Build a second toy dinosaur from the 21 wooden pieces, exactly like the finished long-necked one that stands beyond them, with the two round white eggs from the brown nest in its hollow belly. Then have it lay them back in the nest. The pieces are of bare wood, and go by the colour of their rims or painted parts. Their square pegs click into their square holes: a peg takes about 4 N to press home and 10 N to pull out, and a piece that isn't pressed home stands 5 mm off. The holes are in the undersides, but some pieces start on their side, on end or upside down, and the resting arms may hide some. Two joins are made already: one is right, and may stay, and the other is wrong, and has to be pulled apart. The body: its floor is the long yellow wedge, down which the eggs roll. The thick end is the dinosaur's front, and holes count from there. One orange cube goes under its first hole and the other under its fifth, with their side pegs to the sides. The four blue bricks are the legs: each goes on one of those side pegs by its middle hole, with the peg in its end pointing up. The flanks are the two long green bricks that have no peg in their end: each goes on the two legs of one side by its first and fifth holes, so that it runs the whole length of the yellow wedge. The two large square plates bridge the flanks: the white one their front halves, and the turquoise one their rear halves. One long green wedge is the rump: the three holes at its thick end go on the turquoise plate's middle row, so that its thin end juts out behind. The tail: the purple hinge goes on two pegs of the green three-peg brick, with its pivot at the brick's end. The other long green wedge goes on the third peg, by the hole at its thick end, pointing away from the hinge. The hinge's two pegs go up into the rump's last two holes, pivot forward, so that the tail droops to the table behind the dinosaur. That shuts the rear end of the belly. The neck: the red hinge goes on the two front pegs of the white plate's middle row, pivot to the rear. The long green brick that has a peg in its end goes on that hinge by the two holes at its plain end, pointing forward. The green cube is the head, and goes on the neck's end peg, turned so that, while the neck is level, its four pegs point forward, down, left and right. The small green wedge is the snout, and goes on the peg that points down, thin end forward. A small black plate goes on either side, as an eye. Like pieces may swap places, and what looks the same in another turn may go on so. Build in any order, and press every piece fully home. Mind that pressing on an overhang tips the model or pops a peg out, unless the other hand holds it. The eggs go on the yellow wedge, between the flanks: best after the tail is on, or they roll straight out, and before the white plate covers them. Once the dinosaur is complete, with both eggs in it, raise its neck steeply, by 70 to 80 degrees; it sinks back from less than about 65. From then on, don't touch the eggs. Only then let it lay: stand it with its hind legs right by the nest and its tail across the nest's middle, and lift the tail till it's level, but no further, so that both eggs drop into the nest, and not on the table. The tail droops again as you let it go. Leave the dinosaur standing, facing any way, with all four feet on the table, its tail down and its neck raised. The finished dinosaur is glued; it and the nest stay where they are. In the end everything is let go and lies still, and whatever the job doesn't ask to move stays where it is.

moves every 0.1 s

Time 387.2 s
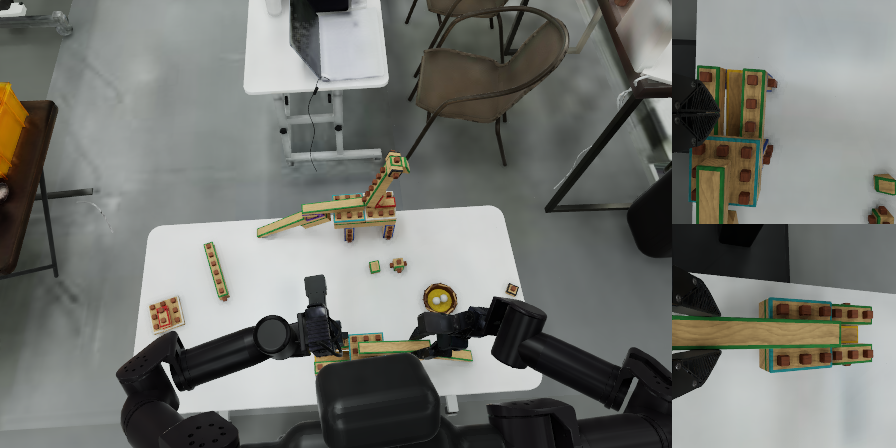C562 R549820326451587498496500600031e635724273 L499809325510599507599489511000e412743289

R480502500e491519500 L535498500497504500500
R484501499 L523499499498503499500
R493500500 L518500499498502500500e512490520
R497499501 L518500498e511486523
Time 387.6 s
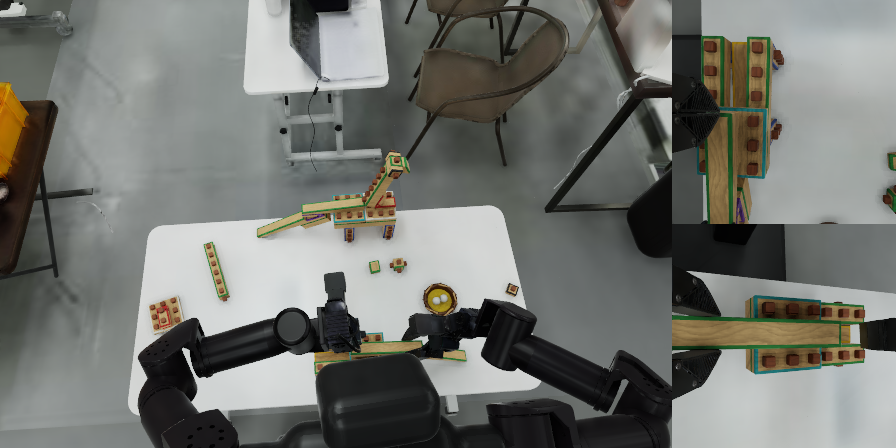C562 R545820326450587498496500600031e633729273 L508809325511599503599489509000e419743296

L516498501500503501500
L514499500
L511499500
L510499499499501500500e506487515
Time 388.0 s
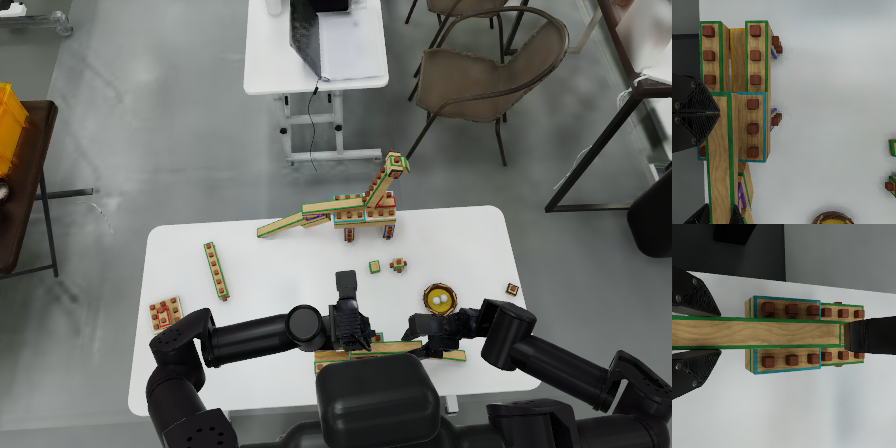C562 R545820326450587498496500600031e633729273 L514808325511599502599489507000e424741301

L509500499e505482518
L506499503500502501500
L507499500
L507499499
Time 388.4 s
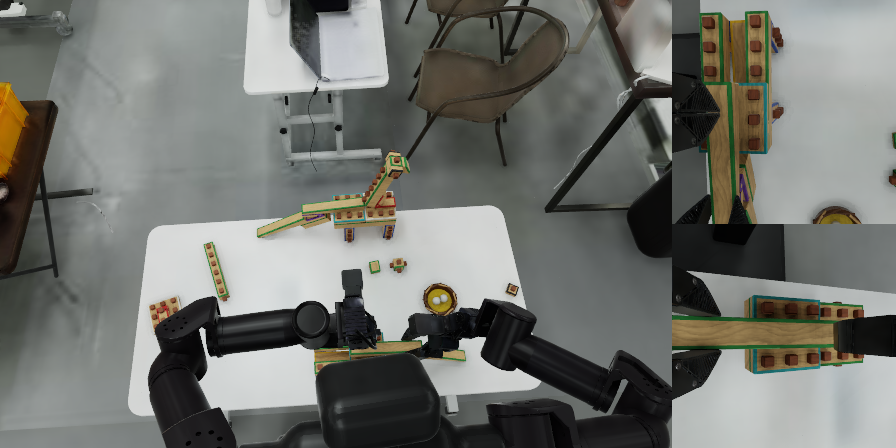C562 R545820326450587498496500600031e633729273 L516808325510599501599490506000e426737306

L504500498e503488510
L501500499e501488509
L499498502
hold
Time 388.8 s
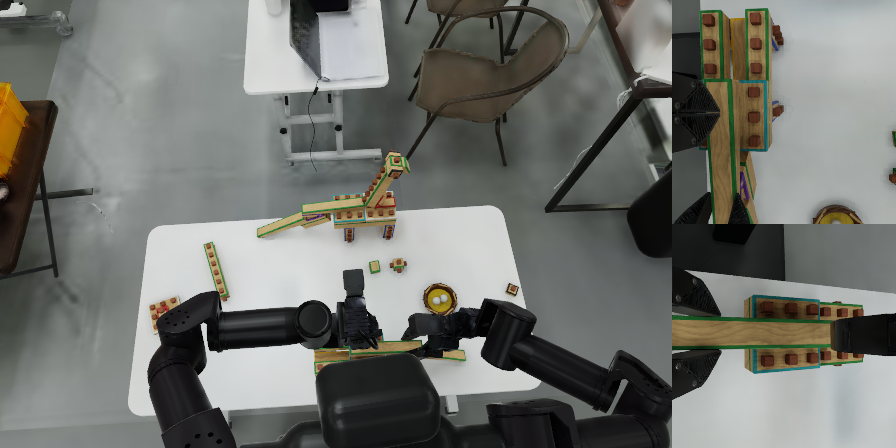C562 R545820326450587498496500600031e633729273 L517808325510599501599490506000e426734308

hold
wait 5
R500500500500499500490
R499500501500498501490
hold
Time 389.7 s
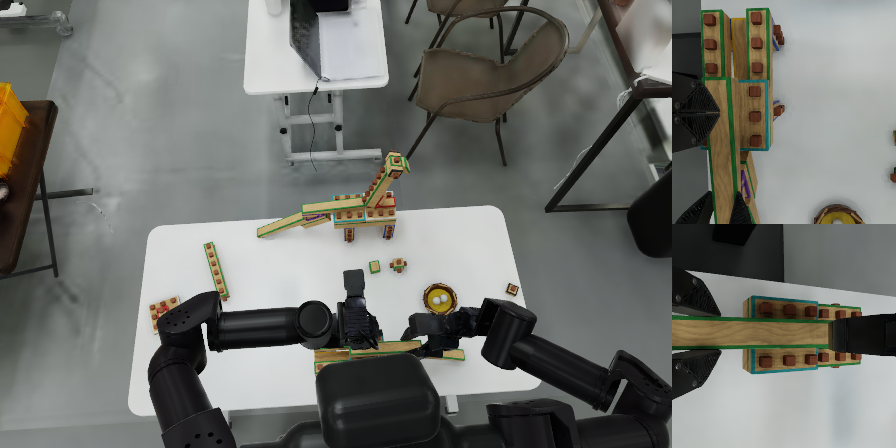C562 R544820326449586498495500600031e632729273 L517808325510599501599490505000e426734308

R500501501
hold
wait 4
R501500500500501499490
hold
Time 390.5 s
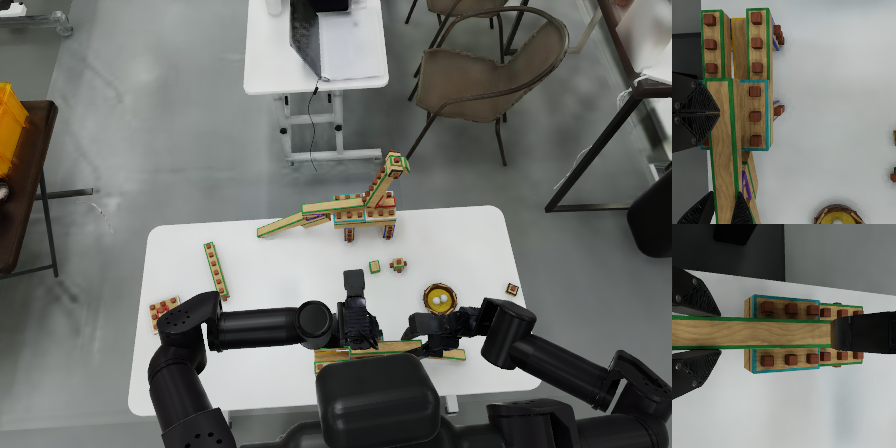C562 R544820327450587498495500600031e632729273 L517808325510599501599490505000e426734308

R499501500
R499501501
R500500501
hold
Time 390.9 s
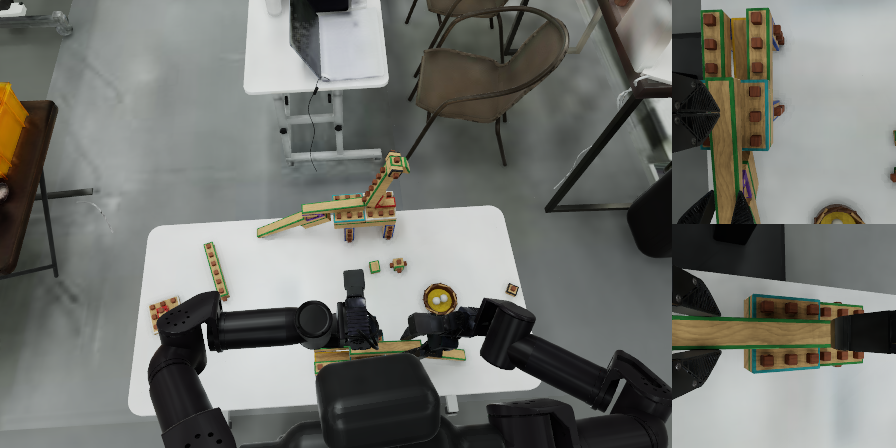C562 R544821327450587498495500600031e632729273 L517808325510599501599490505000e426734308

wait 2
R500500500
R500501500
hold
R500502500
R500503500
R499503500
R500503499
R500503500
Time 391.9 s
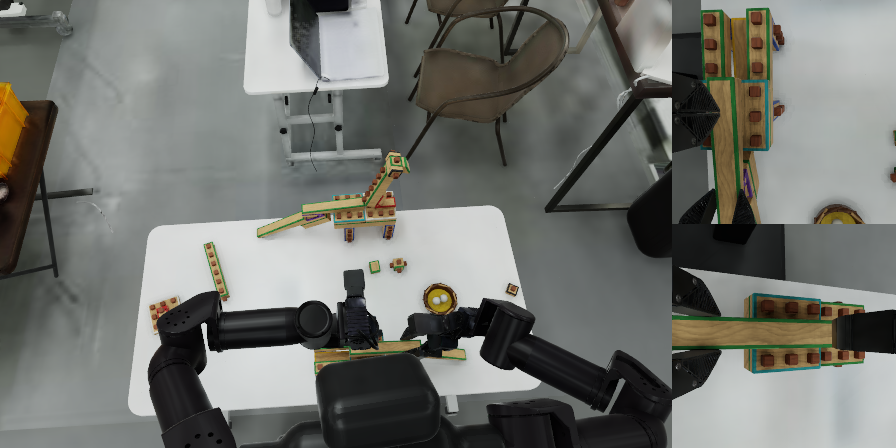C562 R544822327450587498495500600031e632730273 L517808325510599501599490505000e426734308

R500503500
R500502500
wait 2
L500504500
L500508500
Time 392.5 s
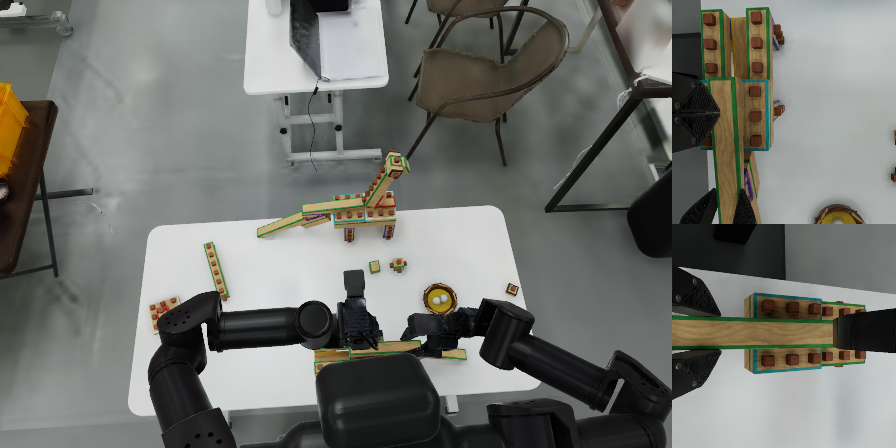C562 R544822327450587498495500600031e632730273 L517809325510599501599490505000e426734309

L500511501
L500512500e502490507
L500510500e502487509
L497508504
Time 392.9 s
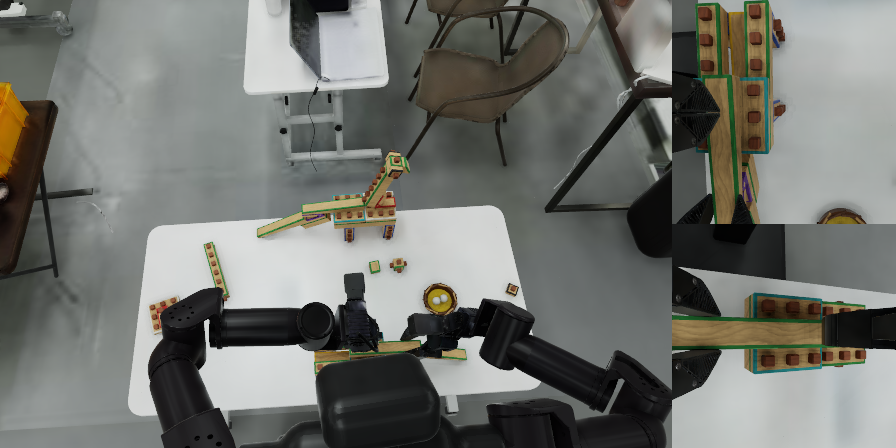C562 R544822327450587498495500600031e632730273 L517813324510599500599489505000e427732310

L499509503
L499510502
L500508500e502495504
L500507500e502493505
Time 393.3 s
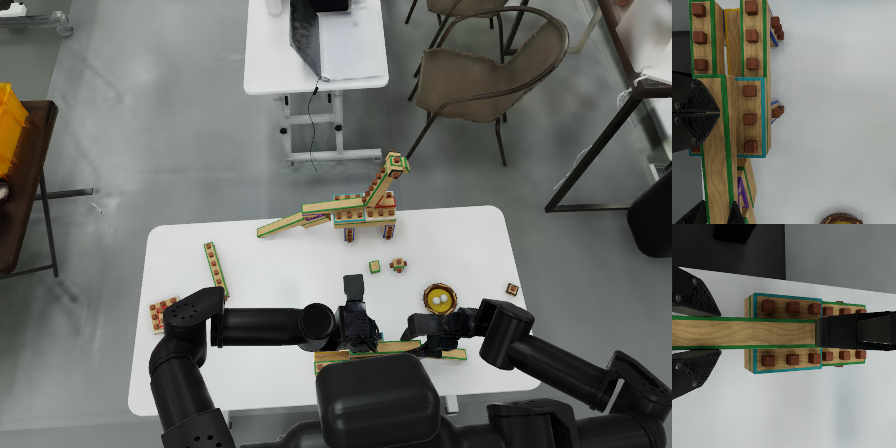C562 R544822327450587498495500600031e632730273 L517816325511599500599489505000e428731311

L499504502
L499504502
L499504501
L499503500
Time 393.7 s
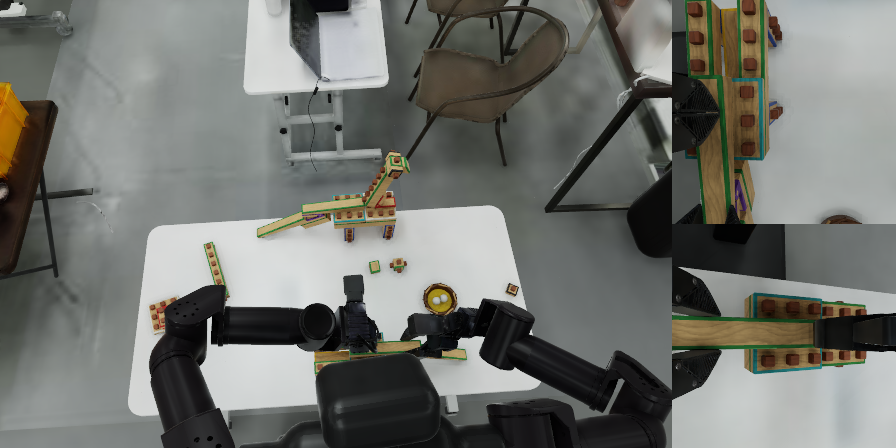C562 R544822327450587498495500600031e632730273 L517817325510599501599490505000e428731312

R500501500 L499503499e502494504
L498504499499499500500e502493505
R500502500 L498504500
R500503500 L498505500
